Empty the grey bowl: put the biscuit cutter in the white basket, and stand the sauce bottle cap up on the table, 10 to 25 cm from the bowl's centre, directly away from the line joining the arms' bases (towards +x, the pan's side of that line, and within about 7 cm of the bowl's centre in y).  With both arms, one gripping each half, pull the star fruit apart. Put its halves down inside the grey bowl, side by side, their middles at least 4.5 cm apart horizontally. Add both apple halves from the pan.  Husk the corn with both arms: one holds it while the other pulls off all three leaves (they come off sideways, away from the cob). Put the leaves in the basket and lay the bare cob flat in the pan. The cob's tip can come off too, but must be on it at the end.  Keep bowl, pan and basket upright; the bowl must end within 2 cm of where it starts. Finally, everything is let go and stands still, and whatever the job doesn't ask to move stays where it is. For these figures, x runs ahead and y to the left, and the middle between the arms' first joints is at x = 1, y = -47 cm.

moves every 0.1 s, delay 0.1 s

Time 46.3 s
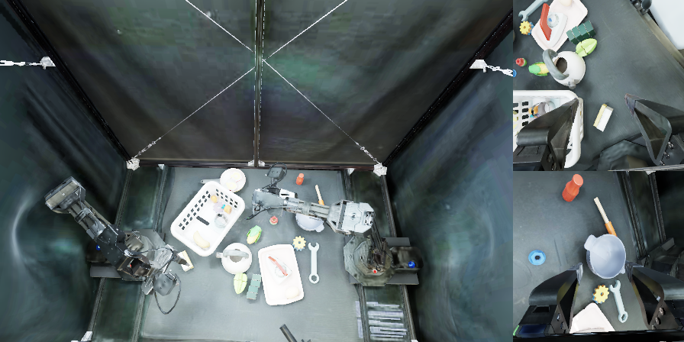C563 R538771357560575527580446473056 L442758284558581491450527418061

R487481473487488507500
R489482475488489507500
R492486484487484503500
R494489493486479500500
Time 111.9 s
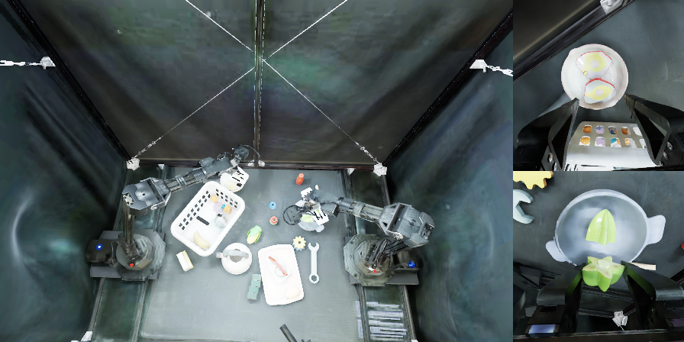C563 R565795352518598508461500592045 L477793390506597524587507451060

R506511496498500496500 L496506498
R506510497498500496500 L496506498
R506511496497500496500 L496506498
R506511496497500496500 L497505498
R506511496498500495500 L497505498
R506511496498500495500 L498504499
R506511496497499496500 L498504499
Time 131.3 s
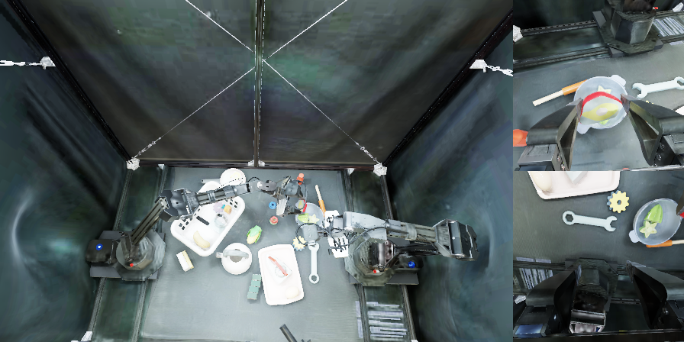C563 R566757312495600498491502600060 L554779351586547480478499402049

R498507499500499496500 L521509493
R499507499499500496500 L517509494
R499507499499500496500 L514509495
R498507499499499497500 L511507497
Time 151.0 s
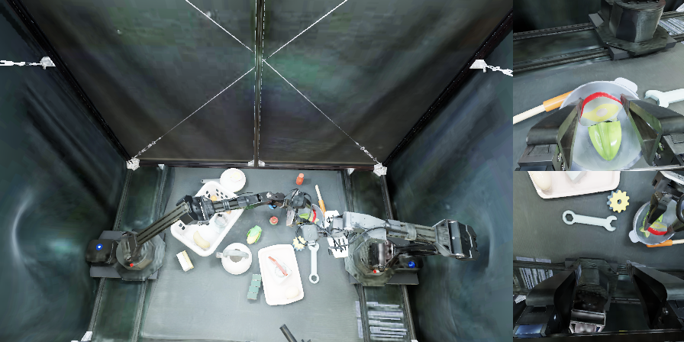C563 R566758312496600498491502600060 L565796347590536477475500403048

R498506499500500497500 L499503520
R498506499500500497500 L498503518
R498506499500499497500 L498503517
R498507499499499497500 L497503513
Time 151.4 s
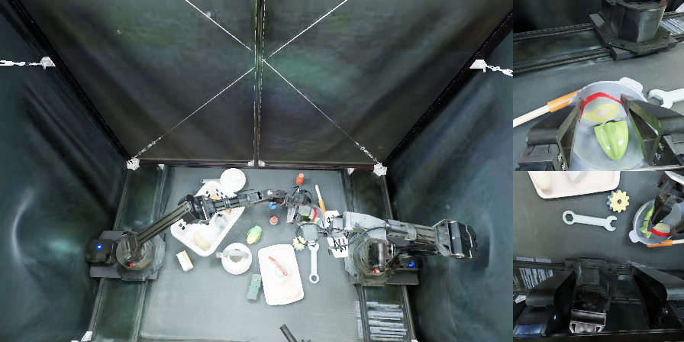C563 R566758312496600498491502600060 L566796349590536475474499403048

R498506499499499497500 L497504510
R498506499500500497500 L496504505
R498506499500499497500 L496503501
R498506499500499497500 L496504494
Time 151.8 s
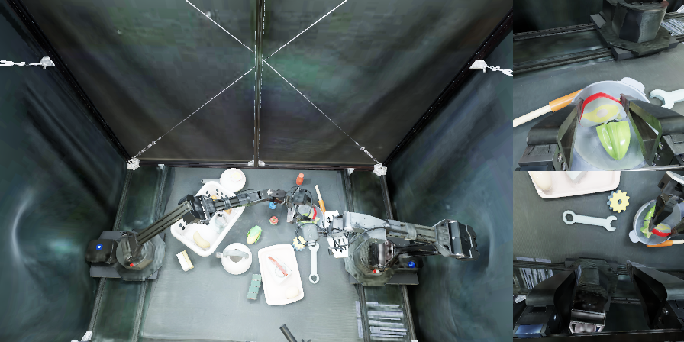C563 R566758311496600498491502600060 L566796350590535476475499403048

R498506499499499497500 L497503489
R498506499499500497500 L497503484
R498506499500500497500 L497503479
R498507499500499497500 L498503477
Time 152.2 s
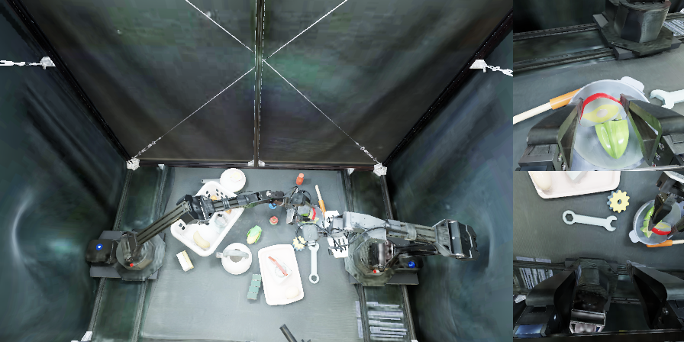C563 R566758311496600498491502600060 L565796349591535479477500403048

R498506499500500497500 L499503474
R498507499499500497500 L500503474
R498506499499499497500 L500503475
R498507499499499497500 L500504479500503501500
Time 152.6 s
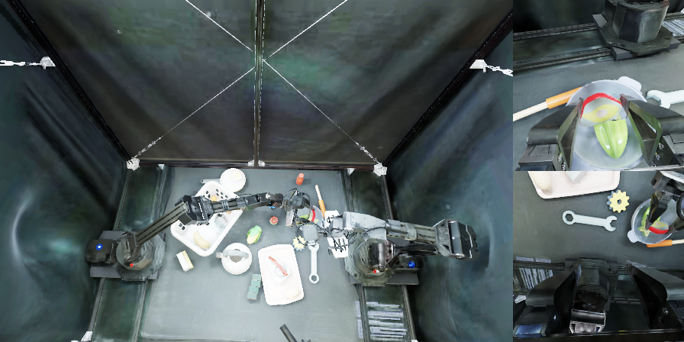C563 R566758312496600498491502600060 L565796347592535480479500402048

R498506499500500497500 L501504482501503501500
R498507499500500497500 L501504487500503501500
R498507499499500497500 L501504492500503501500
R498506499499499497500 L501504498500503501500
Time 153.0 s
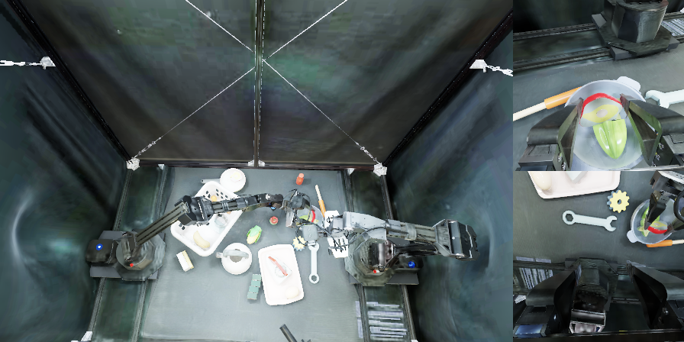C563 R566758312496600498491502600060 L565796347591535480479501402048

R498506499499500497500 L501505504
R498507499500500497500 L500506510
R498507499500499497500 L500505515
R498507500500500497500 L499505517
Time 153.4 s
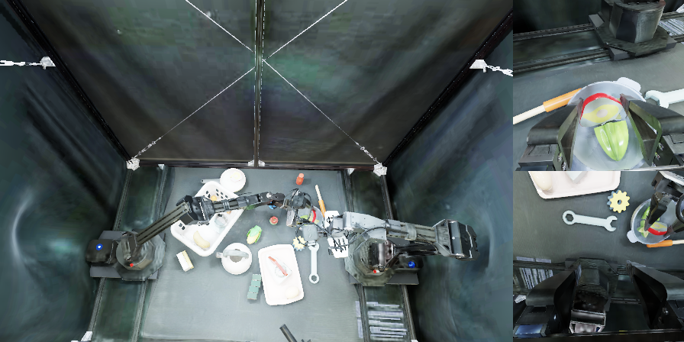C563 R566758311496600498491502600060 L566796347591535477475500403048

R498507499499500497500 L498506520
R498507499499500497500 L498506519
R498507499499499497500 L497506517
R498507499500500497500 L497506510
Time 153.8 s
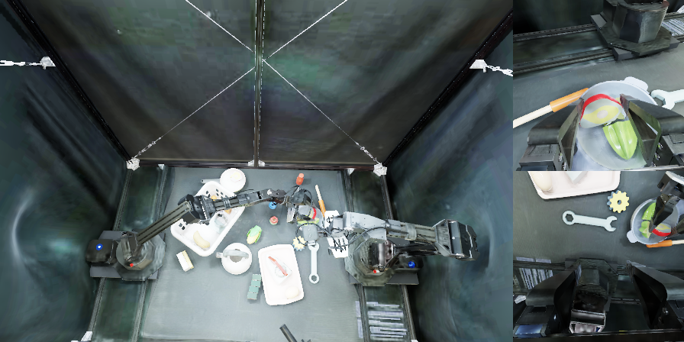C563 R566758311496600498491502600060 L566796350591535476475500403047

R499507499500499496500 L497506504
R499507500500500496500 L497506499
R498507499499500497500 L497506496
R498506499499500497500 L497505495
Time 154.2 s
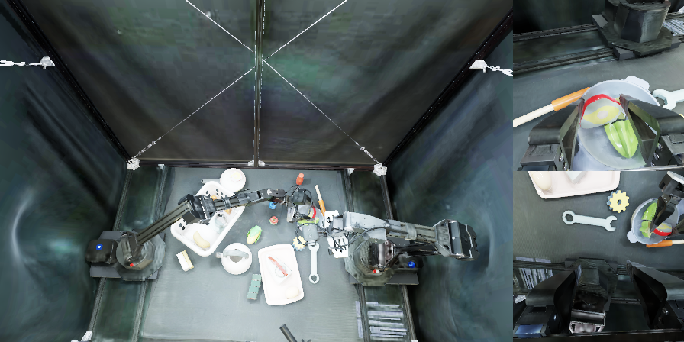C563 R566758312496600498491502600060 L566796351591535477475500403046

R498507499499500497500 L497505494
R498506499499499497500 L497505490
R498507499500500497500 L498505488
R498507499500500497500 L498504487
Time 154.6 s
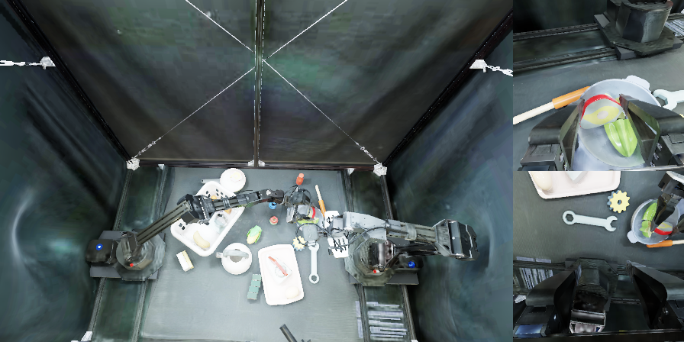C563 R566758311496600498491502600060 L565797351591535479477500403046

R498507499500500497500 L499504484
R499507499499499496500 L499505482
R499507499499499496500 L499505483
R498507499499500497500 L500504483501503502500
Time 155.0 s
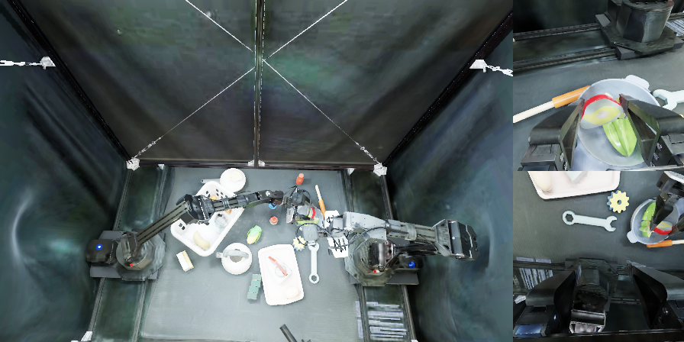C563 R566758312496600498491502600060 L565797351592535480479500402046

R498506499500500497500 L500506484501503502500
R498507499500499497500 L500505483500503502500
R498507499499500497500 L500506484
R498507499499500497500 L500505484
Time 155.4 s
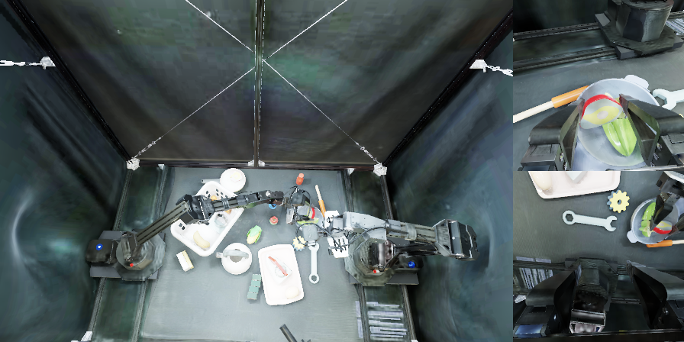C563 R566758311496600498491502600060 L565797350591535480478501402046

R498507500500500497500 L500505484
R498507499500499497500 L500505484
R498507499500499497500 L500505484
R499507499499500496500 L500505484
R499507499499500496500 L500505484
R498507499499500497500 L500504485
R498507499499500497500 L500505484
R498507499500500497500 L500504485
R498507499500499497500 L500504485
R498507500500500497500 L500505484
R498507499499500497500 L500504485
R499507499499500496500 L500505484
R498507499499500497500 L500504485
R498507499500500497500 L500505484
R498507499500499497500 L500505484
R498507499499499497500 L500504485
R499507499499499496500 L500505484
R499507500500500496500 L500504485
R498507499500500497500 L500505484
R498507499499500497500 L500505484
R498507499499500497500 L500505484
R498507499499500497500 L501505485501501502500
R498507499500500497500 L502505486501500503500
R498507499500499497500 L503505486501500504500
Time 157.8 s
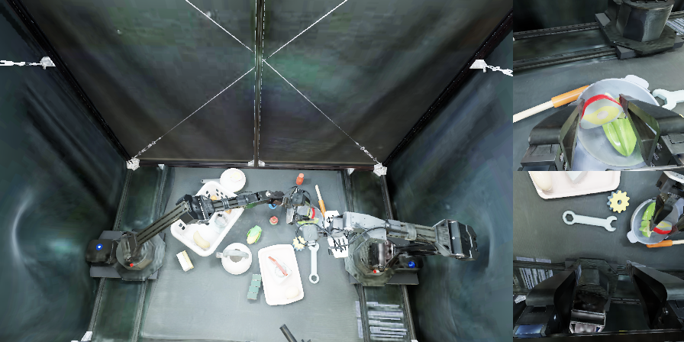C563 R566758311496600498491502600060 L565797350591536481479500402046

R498507500500500497500 L503506486501500505500
R499507499499500496500 L503507486502500505500
R499507499499500496500 L504507487502500505500
R499507499499499496500 L504506487502501505500
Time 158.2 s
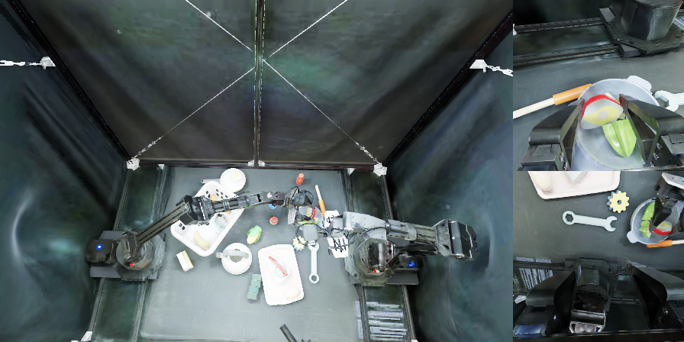C563 R566758311496600498491502600060 L566797351590540484483499401046

R498507499500499497500 L504507488502500505500
R498507499499499497500 L503507488502501503500
R498507499499500497500 L503506487502502502500
R498507499500500497500 L502506487
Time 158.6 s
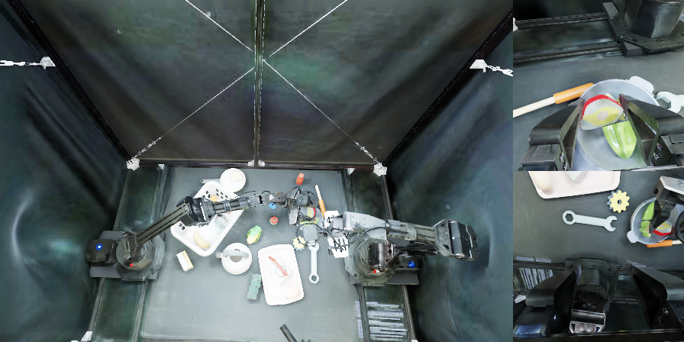C563 R566758311496600498491502600060 L566797351589543487485500401045

R498507499500500497500 L501507487
R498507500500500497500 L501507487
R498507499499500497500 L501506487
R498507499499500497500 L502506487
R499507499499500496500 L501506487
R499507499499499496500 L501507488
R498507499500499497500 L501507488
R498507499500500497500 L501507487
R498507499499500497500 L501507487
R498507499499500497500 L501507487
R498507500500500497500 L501507487
R498507499500500497500 L501507488
R498507499499499497500 L501507487
R499507499499500496500 L501507487
R499507500500500496500 L501507487
R498507499500500497500 L501507488
R498507499499500497500 L501507487
R498507499499500497500 L501507487
R498507500500500497500 L501507487
R498507499500500497500 L501507487
R498507499499499497500 L501507487
R499507499499499496500 L501507487
R499507500500500496500 L501504488500502501504
R498507499500500497500 L501502489
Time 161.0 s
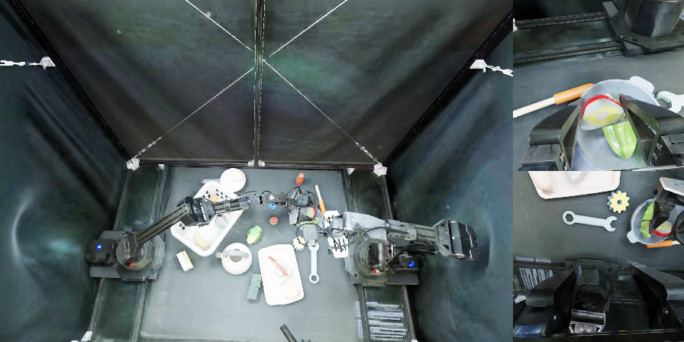C563 R566758311496600498491502600060 L567797351589544487485501401045

R498506499500500497500 L502500490
R498507499499500497500 L504498491
R498507499499499497500 L506498491
R498507499499499497500 L507499492
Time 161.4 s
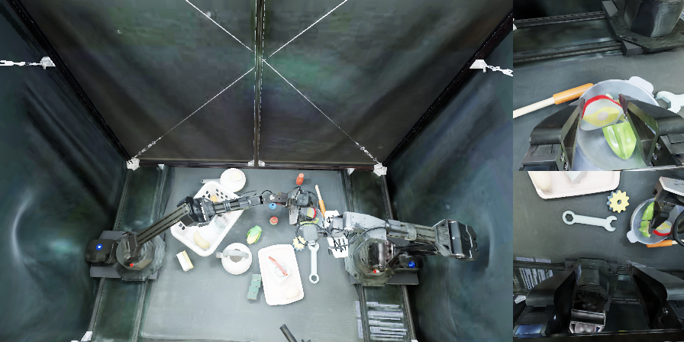C563 R566758312496600498491502600060 L567797351588545487485500401044

R498507499500500497500 L507500492
R498507499500500497500 L507501492
R498507500500500497500 L507501491
R499507499499499496500 L507503491
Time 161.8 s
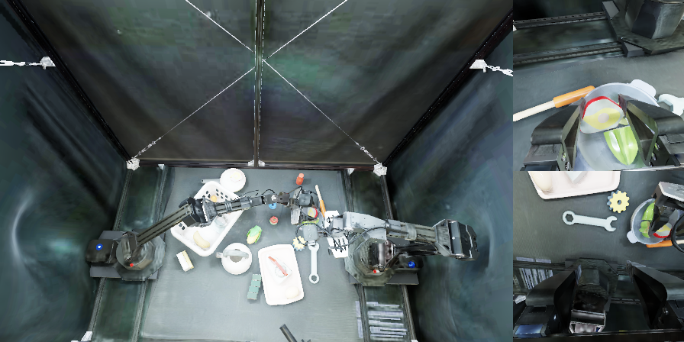C563 R566758312496600498491502600060 L568797351588545487485501401043

R499507499499499496500 L505503490500502499500
R498507499499500497500 L503504490500502498500
R498507499500500497500 L501505490499502497500
R498507499500500497500 L499507490499501497500
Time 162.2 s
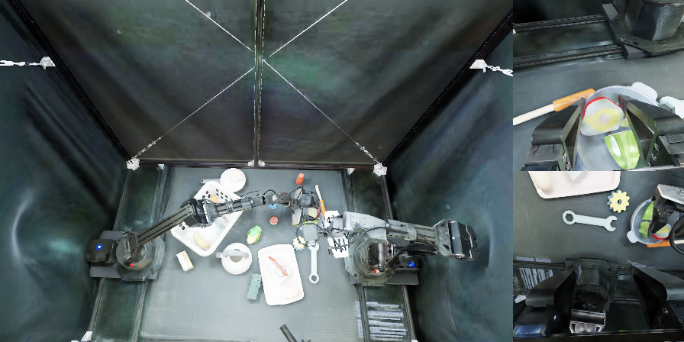C563 R566758311496600498491502600060 L570797350589543486484501401042

R498507499499500497500 L497507491499501497500
R498507499499499497500 L495508492499501497500
R498507500500499497500 L494508492498501498500
R498507499500499497500 L494508491498501498500
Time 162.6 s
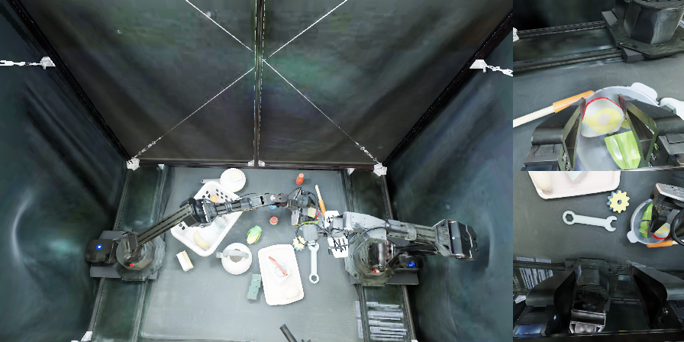C563 R566758311496600498491502600060 L569797350592537486484502401042

R498507499500500497500 L493509493
R499507499499500496500 L494509493
R499507499499500496500 L495510493
R498506499499500497500 L496510494
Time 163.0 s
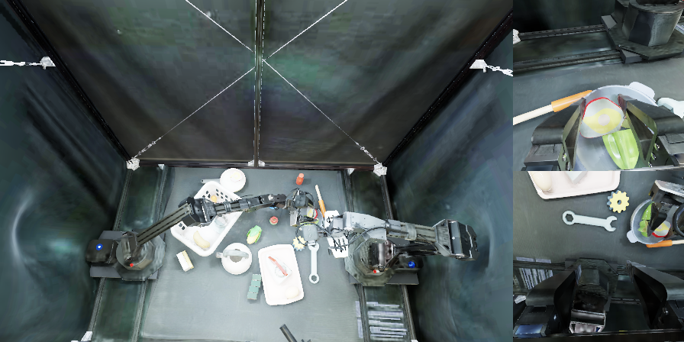C563 R566758312496600498491502600060 L568797350593534486485501401042

R498507499500499497500 L496510494
R498507499500499497500 L496509494
R498507499499500497500 L497509493500502502500
R498507499499500497500 L497508494
R498507500500500497500 L497508495
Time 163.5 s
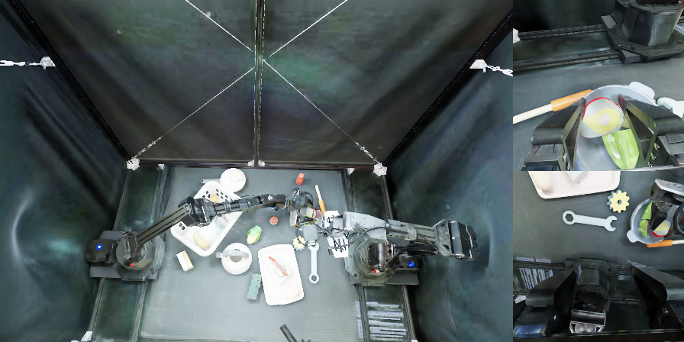C563 R566758311496600498491502600060 L568797350593534486485500401042

R498507499500500497500 L497508494
R498507499499499497500 L497509494
R499507499499499496500 L497508494
R499507500500500496500 L497509494
R498507499500500497500 L497508494
R498507499499500497500 L497508494
R498507499499500497500 L497508494
R498507499499500497500 L497508494
R498507499500499497500 L497508494
R498507499500499497500 L497508494
R498507500500500497500 L497508494
R499507499499500496500 L497509494
R499507499499500496500 L497509494
R498507499499500497500 L497508494
R498507499500500497500 L497509494
R498507499500499497500 L497509494
R498507499499500497500 L497509494
R498507499499500497500 L497509494
R498507500500500497500 L499507496
R498507499500500497500 L500503497
R499507499499499496500 L501501499501501502514
R499507499499499496500 L502499500
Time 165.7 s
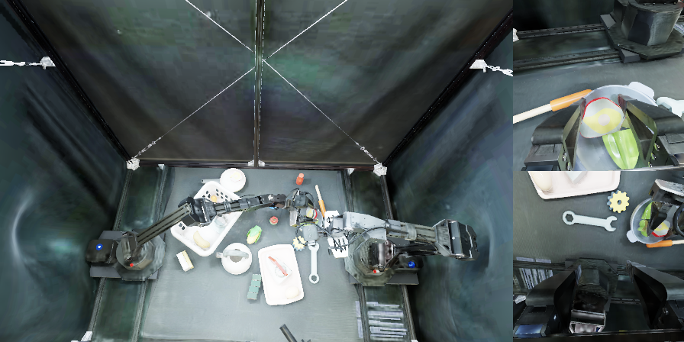C563 R566758311496600498491502600060 L568797349592535485484500401044

R498507499499500497500 L502497500501501501496
R498507499500500497500 L502495500500501500491
R498507499500500497500 L502491500
R498507500500500497500 L501489501
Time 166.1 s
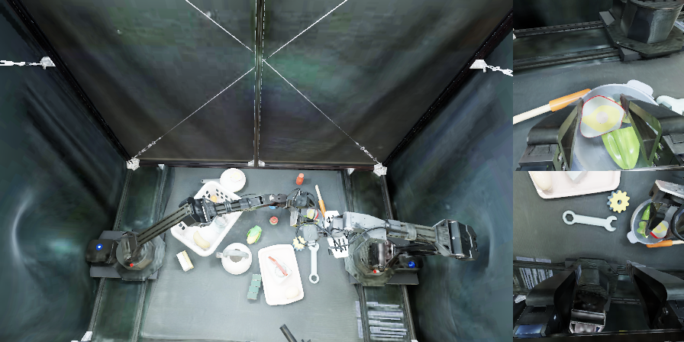C563 R566758311496600498491502600060 L568798349591537484483500401048

R498507499499499497500 L501485502500500499504
R498507499499500497500 L501480501
R499507499499500496500 L499470502501500499512
R499507499500499496500 L497459504501500499510
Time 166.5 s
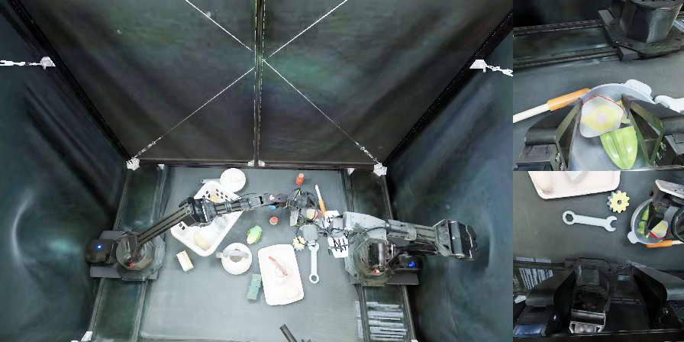C563 R566758311496600498491502600060 L568797349591539483483499402053

R498507499500499497500 L492451506502497504506
R498507499499500497500 L488449508503495509500
R498507499499500497500 L486453508505494512500
R498507500500500497500 L486456507507494514500
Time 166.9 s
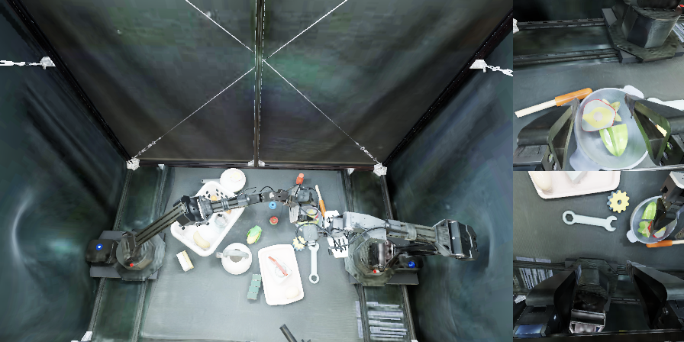C563 R566758311496600498491502600060 L565789350587548487488495401060

R498507499500500497500 L490460504507496511500
R498507499499499497500 L493462504507497508500
R499507499499500496500 L497467503505498502500
R499507499500500496500 L500471503504499499500
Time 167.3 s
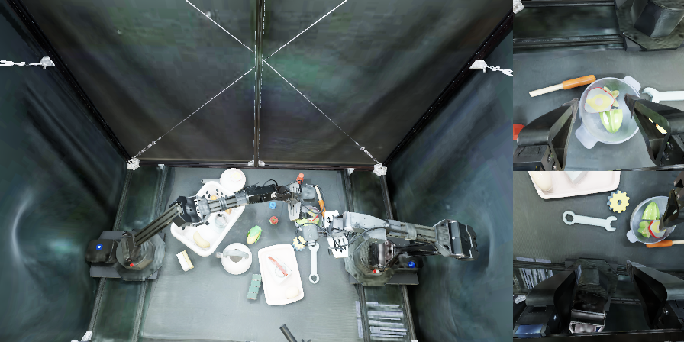C563 R566758311496600498491502600060 L560785352577563494494497400060

R498507499500500497500 L502473502502500496500
R498507499499500497500 L503474501502500496500
R498507499499499497500 L503475501502500496500
R498507500500499497500 L503475501502500496500
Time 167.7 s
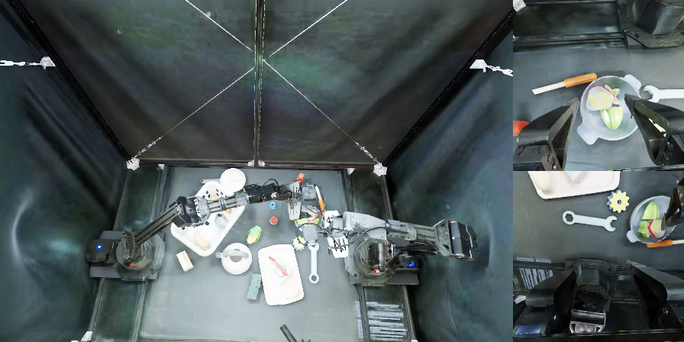C563 R566758311496600498491502600060 L560784352576565495495499400060

R498507499500500497500 L503475502501500495500
R498507499500500497500 L503476500501500495500
R499507499499500496500 L503477501501500495500
R499507499499499496500 L503477501502500496500
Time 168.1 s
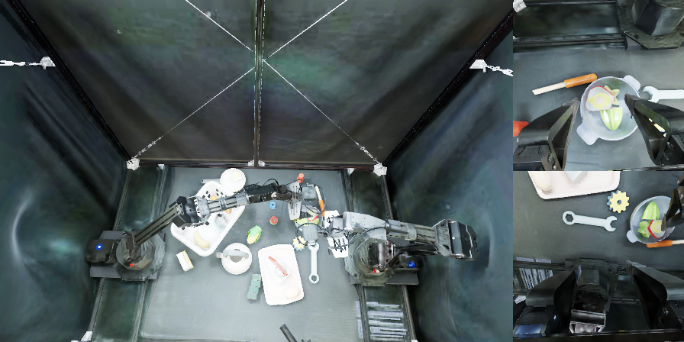C563 R566758312496600498491502600060 L560783352576564495495498400060

R498507499499499497500 L502477501502500496500
R498507499499499497500 L502478501502500496500
R498507499500500497500 L503477501502500496500
R498507499500500497500 L503477501502500496500
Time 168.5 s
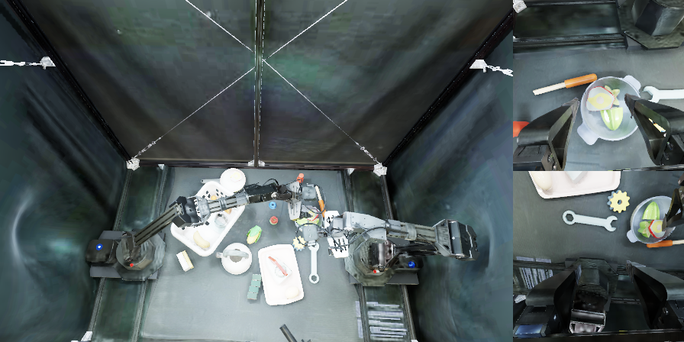C563 R566758311496600498491502600060 L560783352576564495494499400060

R498507500500500497500 L503477501501500496500
R498507499499500497500 L503477500501500495500
R498507499499500497500 L503478501501500496500
R499507499499500496500 L503478501501500496500
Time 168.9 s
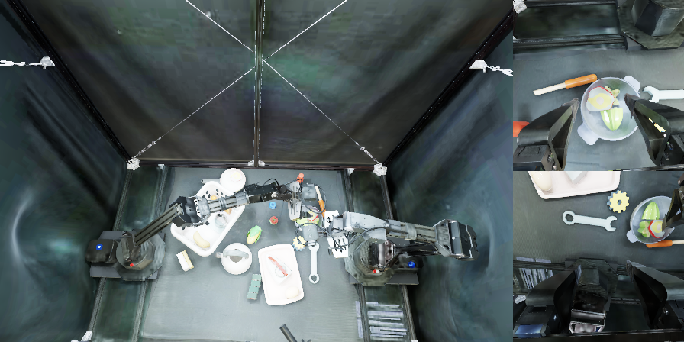C563 R566758311496600498491502600060 L560783352577564495494499400060

R499507499500500496500 L502479501501500496500
R498507499500499497500 L502479501502500496500
R498507499499499497500 L502479501502500496500
R498507499499499497500 L502479501502500496500
R498507500500500497500 L502479501501500496500
R498507499500500497500 L502479501501500496500
R499507499499500496500 L502479501501500496500
R498506499499500497500 L492472505502499498500
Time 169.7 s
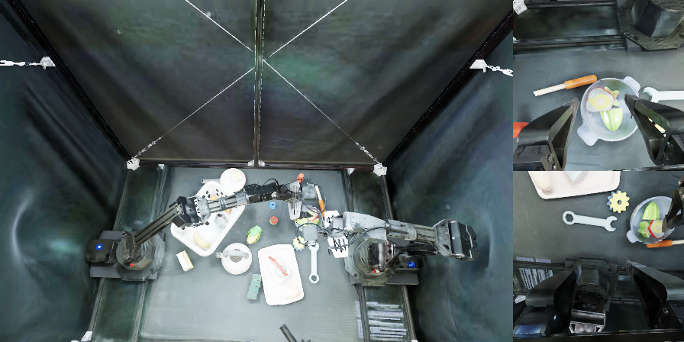C563 R566758311496600498491502600060 L560782352577564495494498400060

R499505499 L482464509502498500500
R499505498 L473456513501497502500
R499504498499500498500 L468455517501495503500
R498504498 L467456520501495503500
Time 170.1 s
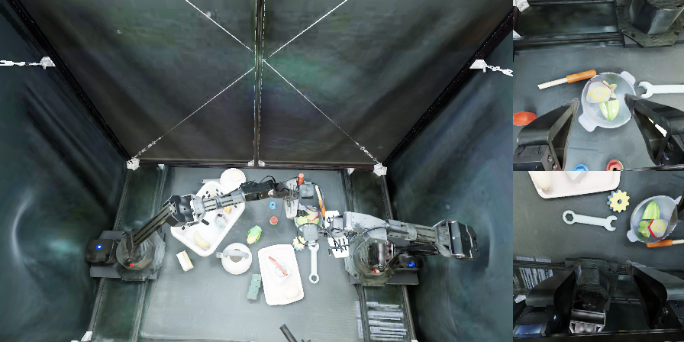C563 R566757311496600498491502600060 L554777352574567496496498400060

R499504499 L465461521501495504500
R499504499499500499500 L462467521501495505500
R498504499 L461471520501495505500
R498505499 L460476522501495505500
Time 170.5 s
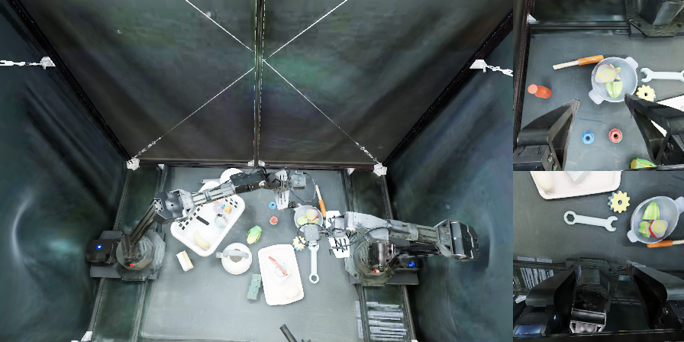C563 R566757311494600498491502600060 L542769358568573499501498400060

R499505499 L459482522501495506500
R499505499 L459488522501494506500
R498505499499501498500 L459492522501494506500
R499505499 L459495522501495506500
